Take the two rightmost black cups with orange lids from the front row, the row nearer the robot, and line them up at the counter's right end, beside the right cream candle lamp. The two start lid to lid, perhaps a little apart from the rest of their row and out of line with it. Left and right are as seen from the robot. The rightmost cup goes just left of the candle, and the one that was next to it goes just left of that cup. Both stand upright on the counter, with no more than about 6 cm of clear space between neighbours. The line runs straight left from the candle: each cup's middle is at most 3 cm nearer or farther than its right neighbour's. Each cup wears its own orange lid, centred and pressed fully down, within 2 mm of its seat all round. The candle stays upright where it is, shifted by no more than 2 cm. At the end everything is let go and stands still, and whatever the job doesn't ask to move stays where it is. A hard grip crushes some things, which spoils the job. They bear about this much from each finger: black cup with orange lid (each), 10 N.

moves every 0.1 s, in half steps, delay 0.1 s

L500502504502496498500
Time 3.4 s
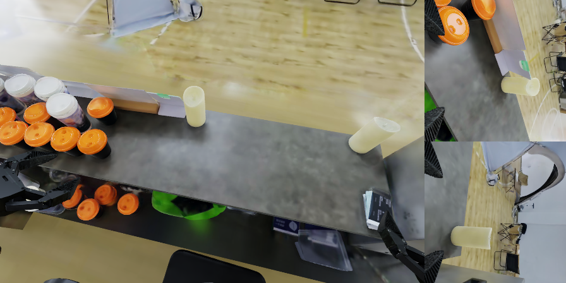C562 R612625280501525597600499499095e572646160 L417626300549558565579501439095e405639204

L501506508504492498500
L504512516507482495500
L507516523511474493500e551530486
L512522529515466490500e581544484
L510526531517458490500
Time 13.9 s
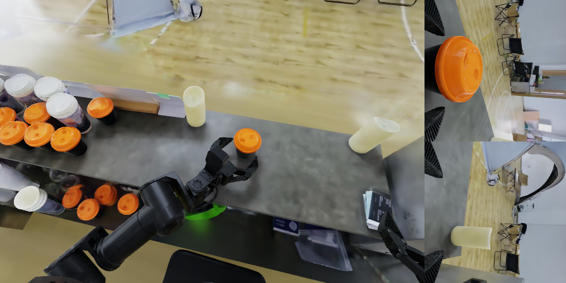C562 R612624280501525597600500499095e573646159 L532656332564525573575500434095e423649233

R505508495 L408468427498488500500
L382478446498476502500e442472390
L361488471500466502500e455468381
R489502505e520474465 L351498486498458500500
R479506511500496500500e523468459 L350502490498456500500
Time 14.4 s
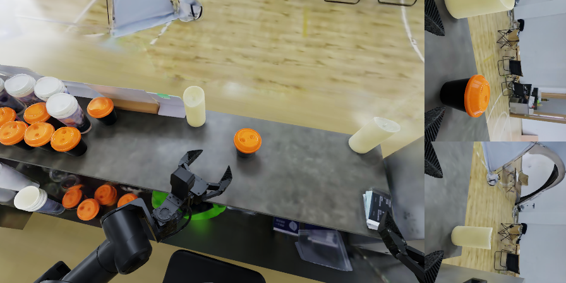C562 R612624280502525597600499498095e575643156 L505650320548525584587500451095e410643212

R450526520496490500500 L350500494498454500500
R431530533498488502500 L348502495498452500500
R401536546500484502500e518482484 L348500495500450502500e529478408
R386542554500482502500e533480488 L350502494500450502500e540486418
R372554554498478502500 L350502494498448500500
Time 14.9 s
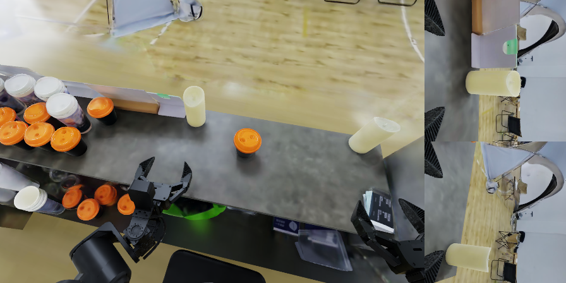C562 R598630288495525597600498506095e579640152 L467650320509526596600500490095e410636189

R374550556498478502500 L348502497500448500500
R372548556499478504500 L351500498500452500500
R374542558500478504500 L350506496500452500500e515502490
R374544558500480504500 L348504497500454502500e504504501
R376542560500480502500 L353504498500458502500
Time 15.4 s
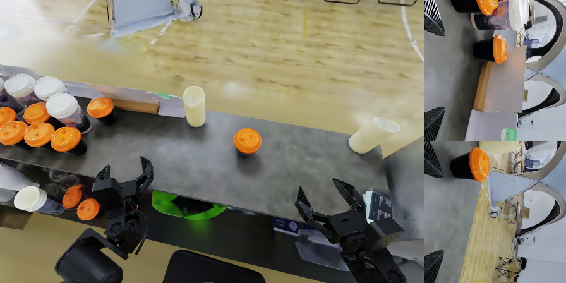C562 R569642302478525594597499523095e585642159 L430652319468527591594500534095e417636180

R382538555500480502500 L357498500502464502500
R390534554500482502500 L363498501502468500500e488504516
R409530544500486502500 L385498500502480502500e467486508
R426524535500488502500 L408494503502494504500
R453516524500492502500 L437502498
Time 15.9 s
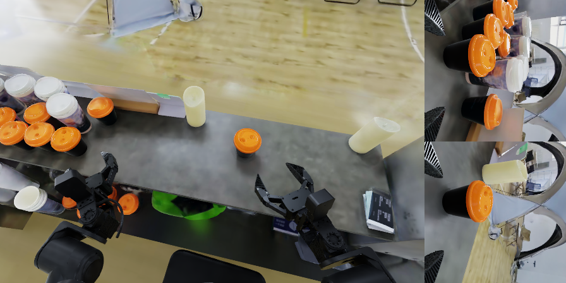C562 R543651314464526590593499537095e586648175 L399652319447526581583499555095e416636182

R470510516 L455498495
R487504506 L480498498e476484501
R494504501 L490498501e478488505
hold
hold
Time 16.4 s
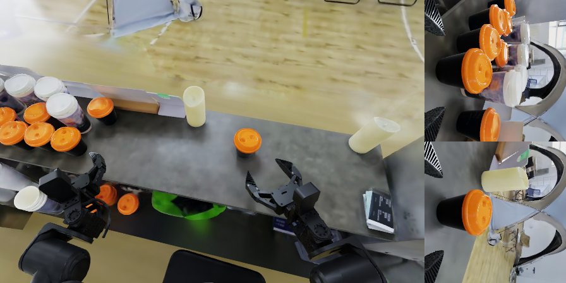C562 R537653317461525589592499540095e585649180 L392653319446525580583500556095e412632181

hold
hold
R500504498
hold
hold
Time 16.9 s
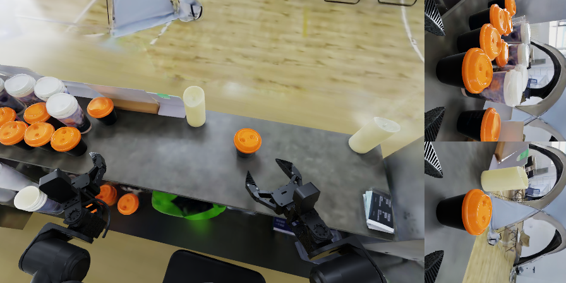C562 R538653317462525589592500540095e585649180 L392653319446525580583500556095e412632181

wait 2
R495502509 L495502509
R492506517 L488504516
R479510543 L474510537
R471514562 L460514555e477518555
R466512571502500502500 L457514562e477520561
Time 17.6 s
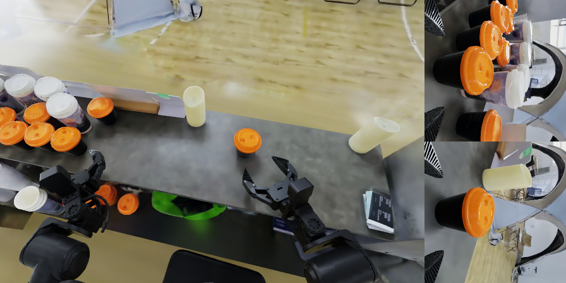C562 R535656322462526589592500539095e584650185 L389655323446526580583500556095e410634185

R468510568 L459510561
R473510558500500502494e495500561 L464508551500500500494
R476506549500500502494e505496554 L469508542500500500494
R486502536502498498487 L478502531502498500487
R489500526502498500489 L485502522502498500489
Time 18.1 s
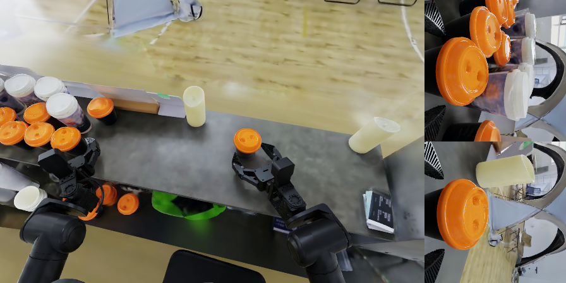C562 R529660336462526589592502539091e581652198 L380659335446526580583500556090e406637197

R494498513502500500483 L496500513500500500483
R497498506500500500487 L499498506500500500487
R498496502500500500491 L500498504500500500492
R498496502
hold
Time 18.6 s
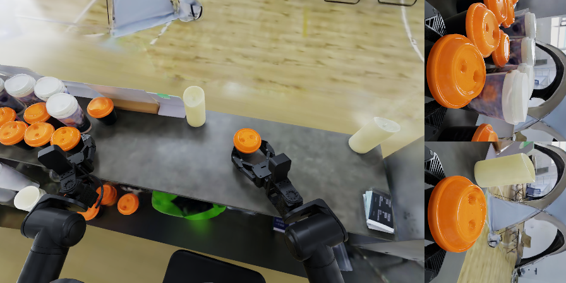C562 R528661338461525589592501540072e580651201 L379659337446526580583500556073e406638199

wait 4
R506490501 L506490499
R510482501 L510482501
R531462502e535488510 L529462503
R545452505e546484512 L541450503
R549458508 L541454507e509512511
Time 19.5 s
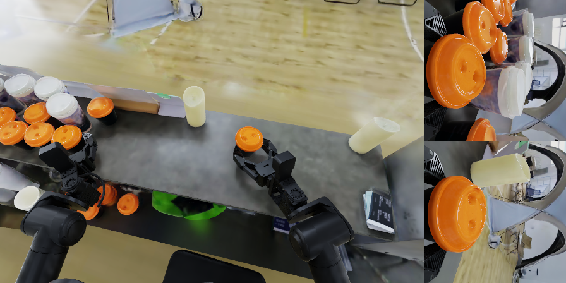C562 R530656338461526588592503540072e583651202 L382655337445527579582501557073e406638200

R537470506 L533470506e513512508
R518488502 L516486502
R508494503 L508492501
hold
hold
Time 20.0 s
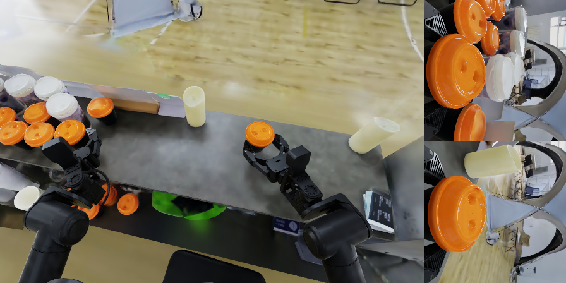C562 R536651339462525589592501539072e587649203 L387650338446526580583500556073e407640202

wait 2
R514500500500502500495 L514500502500502500495
R527500503500506500495 L527500503500504500495
R562502509500518500495 L559498505500510500495
R586502510500526500507 L586498508502516500507
R615502514500540500500 L620498511502522500500
R633502516500550500500 L639500513500526500500
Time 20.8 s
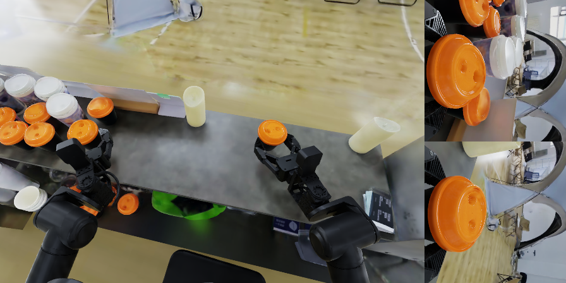C562 R550651341475525594597501525072e587649201 L401650339452526584587500550073e408640203

R635502516500554500500 L651498514500532500500e522518513
R633502514500554500500e475508507 L653498513500534500500e524520515
R633504516500554502500e480504521 L653498511502534498500
R635500518500554500500 L653496513502536500500
R627502519500546500500 L653498513500538500500
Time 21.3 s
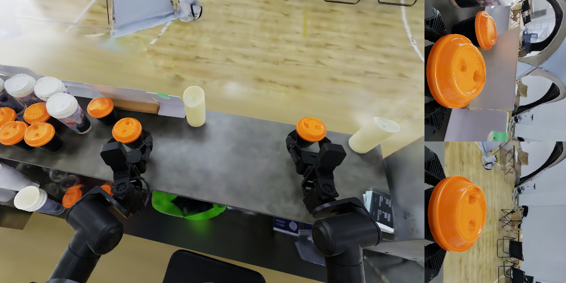C562 R585652345522525594597500477072e581651202 L437651342477526594597500524073e411644207

R617504518502540502500 L653496513500538500500e521518540
R596516514502528500500e521490526 L651494514502538500500e527522543
R572526511500518500500e538486515 L651494512502538498500
R549530506498508498500 L649498512502538500500
R525528503 L649498514500540500500
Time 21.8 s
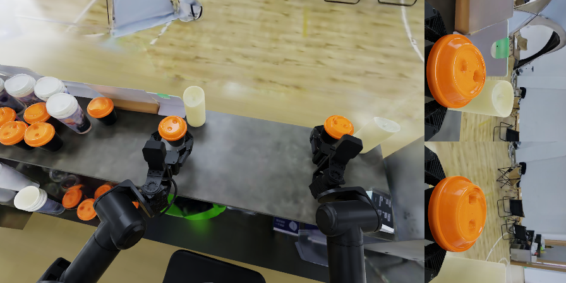C562 R609656349546525585588501453072e581650209 L475650345509526596600500490073e416647218

R510526501 L649498514500540500500
R508526499e526492495 L645494514502538500500e548516565
R504516500e532490494 L647498514502538500500e560516563
R504506500 L649498512500536500500
R502502500500500498523 L647496514500534500500
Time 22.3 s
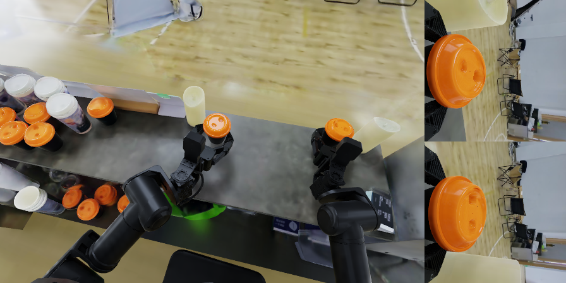C562 R611660349546525585588501452072e585649208 L512651347542526587590500457073e425650234

R500502500500500500523 L649494514502534500500
R500502498500500500520e518494498 L647496514502534500500
R500502498500500500510e520492498 L649496514502532500500
R494496487 L647494516502528500500e585482568
R485492474 L649494514502528500500
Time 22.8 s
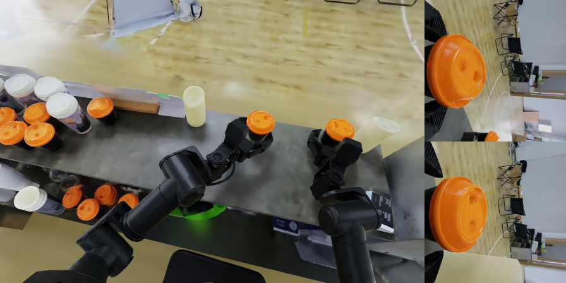C562 R611660349546525585588501452095e588648207 L549651349565526571574499432073e441648252

R468484437 L639496513500522500500
R456478409 L629502514500518502500
R458466386498488500500 L604512509502510500500
R466458375498476500500 L580526510
R502442373500468498500 L549538504e529478523
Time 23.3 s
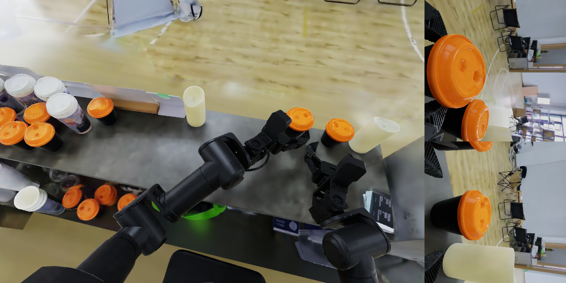C562 R602653330541525588590501457095e591647191 L580651352576524561563500422073e460642264

R519440377498462498500 L530534500e509480525
R535442393498470496500 L509528507
R531454410498476496500e529424392 L506524503
R518474437496486499500e505452427 L504514501
R515486458498494500500 L502506500e490486519
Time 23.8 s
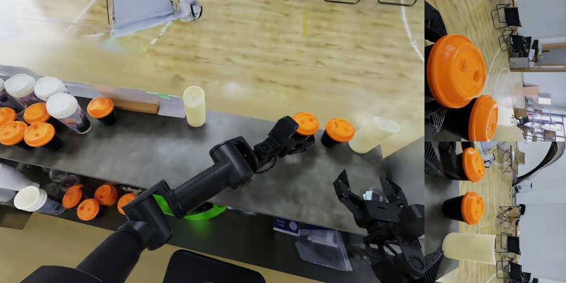C562 R607638306516524596599500483095e604631161 L586658352576525561563500422073e464639267

R500494482 L500502500500500500522e485484524
R499500494 L497502504502500504522
R494500501 L498502502500500502518
R492498501 L498502500500500500509
R492498501
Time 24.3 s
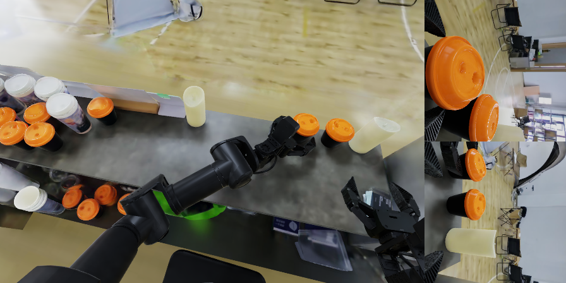C562 R608637302514525596599500485095e604628155 L586658352576525561563500422094e463637269

R494498501
R496500500
hold
hold
hold
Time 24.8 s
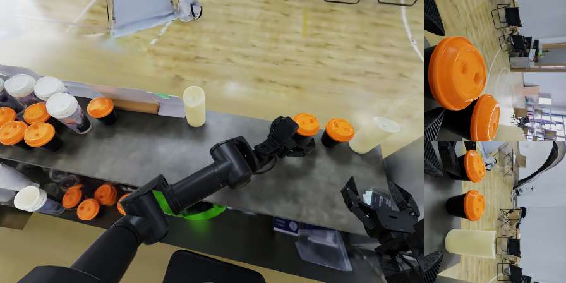C562 R608637302514525596599501485095e604628155 L586659352576525561563500422095e462638269

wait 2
L493496495
L484494488
L464490470
L448488456e431512494
L435472446e416510492
L430464438
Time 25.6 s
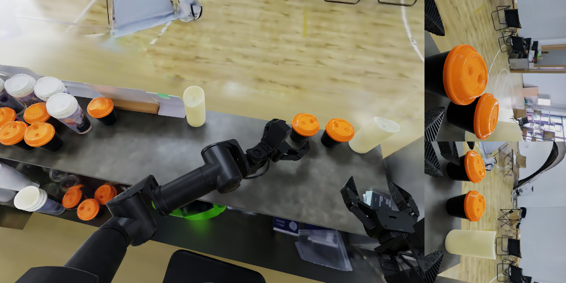C562 R608637302514525596599501486095e604628155 L578655346575525561563500423095e453639268

L443456445
L453454459
L471464473
L480476486
L489492493
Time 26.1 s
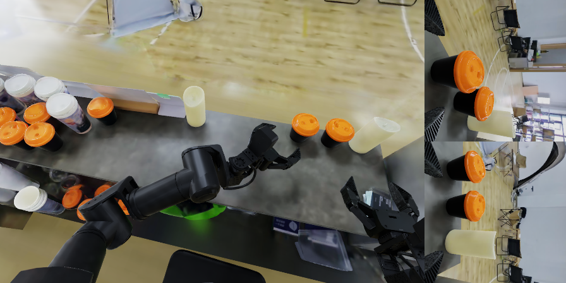C562 R608637302514525596599501486095e604628155 L566646336576525561563500422095e439640266

L496498499
hold
hold
hold
hold
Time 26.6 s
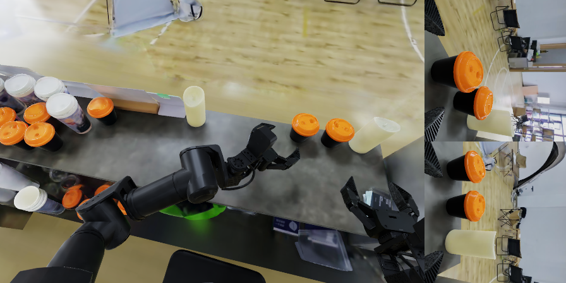C562 R608637302514525596599501486095e604628155 L565645336576525561563500422095e438640266

hold
hold
hold
hold
hold
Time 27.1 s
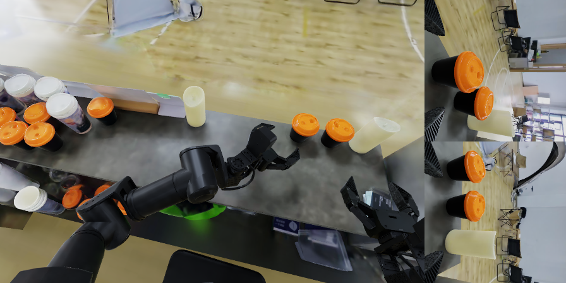C562 R608637302514525596599501486095e604628155 L565645336576525561563500422095e438640266

hold
hold
hold
hold
hold
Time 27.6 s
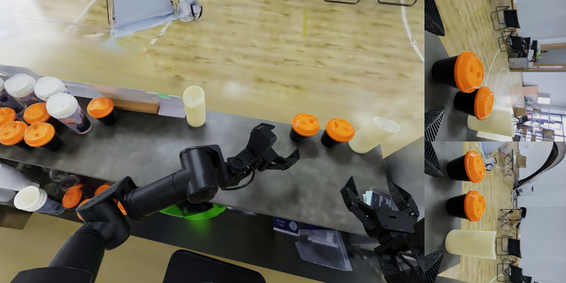C562 R608637302514525596599501486095e604628155 L565645336576525561563500422095e438640266

done
